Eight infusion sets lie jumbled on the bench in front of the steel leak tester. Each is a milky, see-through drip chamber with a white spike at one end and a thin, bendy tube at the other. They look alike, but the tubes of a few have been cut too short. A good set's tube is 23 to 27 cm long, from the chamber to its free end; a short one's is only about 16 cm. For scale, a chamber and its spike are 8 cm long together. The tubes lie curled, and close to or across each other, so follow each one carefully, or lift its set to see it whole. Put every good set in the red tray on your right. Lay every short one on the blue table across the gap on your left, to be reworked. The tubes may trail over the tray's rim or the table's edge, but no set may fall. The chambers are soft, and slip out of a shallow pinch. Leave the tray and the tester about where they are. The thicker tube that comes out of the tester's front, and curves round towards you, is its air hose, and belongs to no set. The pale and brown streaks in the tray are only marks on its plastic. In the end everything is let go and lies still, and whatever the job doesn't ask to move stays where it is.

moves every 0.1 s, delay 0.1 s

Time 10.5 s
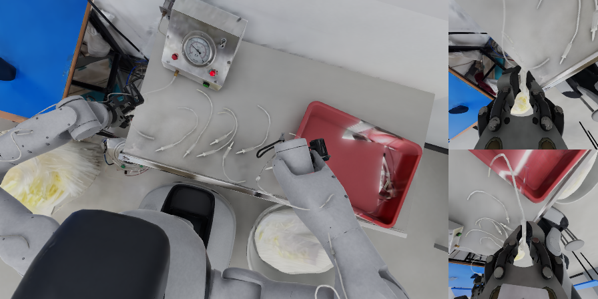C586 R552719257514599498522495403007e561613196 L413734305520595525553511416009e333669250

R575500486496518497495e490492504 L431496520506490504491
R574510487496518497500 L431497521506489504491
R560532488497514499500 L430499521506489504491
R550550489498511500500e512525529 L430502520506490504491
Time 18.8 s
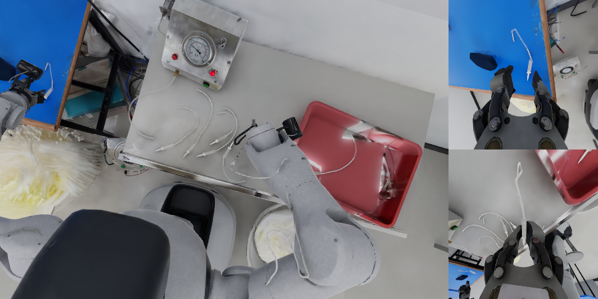C586 R535734274515599507540500408008e545614220 L322749333483583554581543460035e323655233

Re496498501
Re496498501
hold
hold
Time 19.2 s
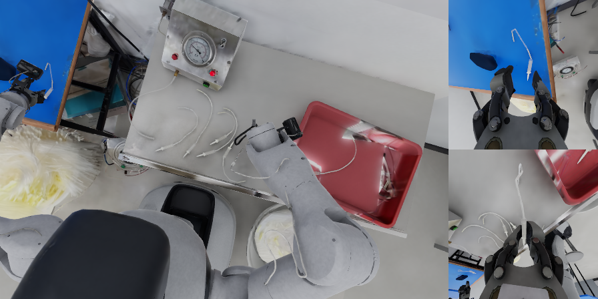C586 R535734274515599507540500408008e545613220 L322749333483583554581543460035e323655233

hold
R507494498 L510500498500501500495
R514489495499501500493 L519501495499502500495
R533477490498502499493 L539502490497504498500
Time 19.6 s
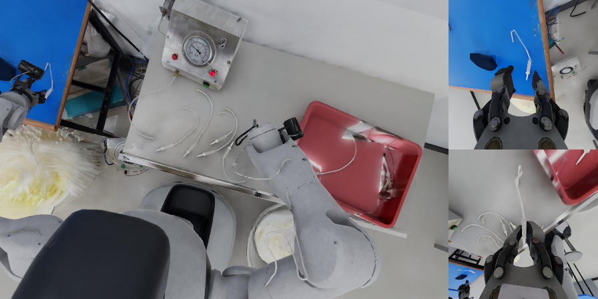C586 R536733273514599506540500408008e546612218 L325749333484583554581543459033e323654233

R546469486e508483467 L553500487496506498500
R557468483500504499493e508483463 L564499486496507497500
R564470480499504499493 L567499486496507497500
R568478479498504499493 L569500485496508496500
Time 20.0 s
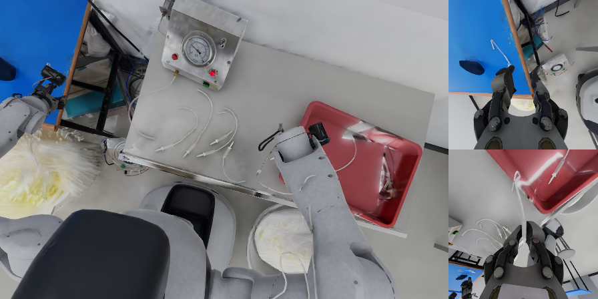C586 R555722266516599502539496408008e549607207 L345750327489586550578538451031e324655233

R569484480499505499493e507497480 L569500485496508496500
R569493478498505499493e502498491 L567499485496507497500
R572496477497504498493 L568499486497507497500
R570505477497504499493 L569499486497508496500
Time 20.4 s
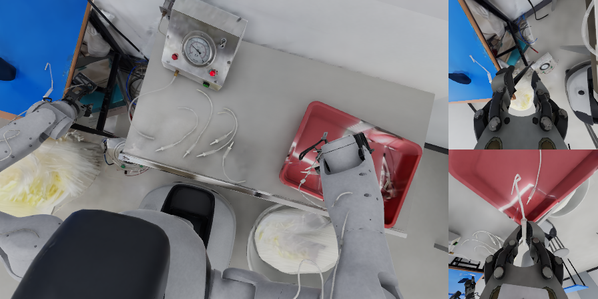C586 R586716256517599498535492407008e555608199 L376750319498590544574531440031e327663239

R570513476497504498493 L569499485496508496500
R561531478498504499493 L568498486496507496500
R553545480498504499493 L569499485496507496500e524540521
R534561484498502500493 L568500484496507497500e529541521
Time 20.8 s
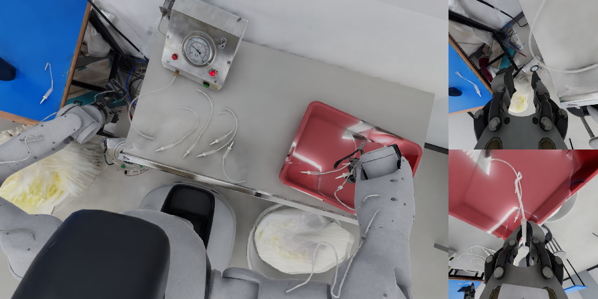C586 R611727249519598495531489405008e562618201 L403750312506592538569524431031e334676247

R521570489 L568500483496507496500
R507570493 L568499484496507496500
R502566495e518548509 L567500485495507496500
R499554498e513542506 L568500484495507497500
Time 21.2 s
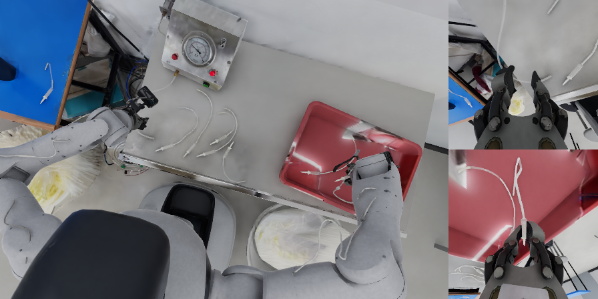C586 R616750247519598494531488406008e569632206 L426751306513594531564516425031e346688255

R499545497 L567500485496507497500
R501530498 L567500484496507497500e547508525
R501519498 L565500484496507497500e548502524
R502509500 L566500484496508497500
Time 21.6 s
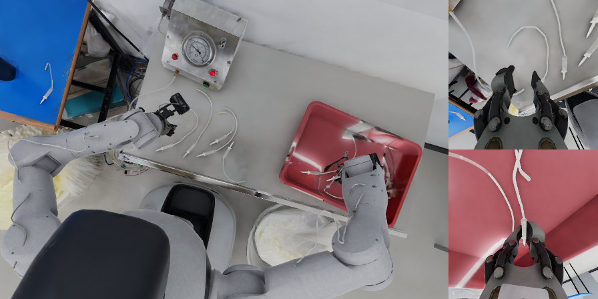C586 R616767246518598494530488405008e572645208 L457751298521595522556507417031e368695265

R501503500 L566502484496507497500
L565509483496506498500
L564514483496505498500e555499508
L555520485498503499500e549497504
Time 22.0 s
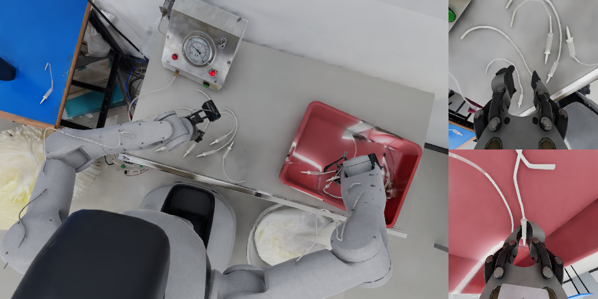C586 R616767246519598493530488405008e572646209 L484754290526595514549500413031e388697269

L545523490
L530520492
L519515494
L508508497
